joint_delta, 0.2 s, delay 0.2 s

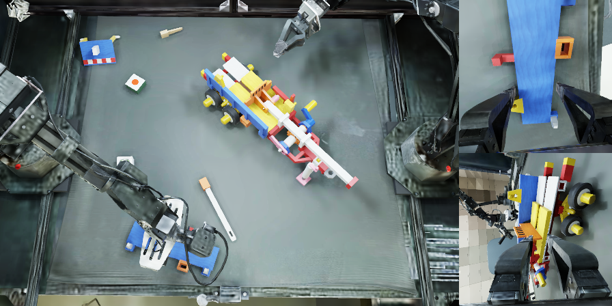R joints -60 24 15 69 83 -49, 222 -106 132, -58 73 -35, 34 -16 -92, 19. L joints -30 16 20 -6 50 -12, -207 150 19, -9 1 -100, -96 27 9, 59. Camera -362 5 993, 35 0 -93, 1 -100 0

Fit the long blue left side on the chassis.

R500500500500500500501 L499499511499497507501
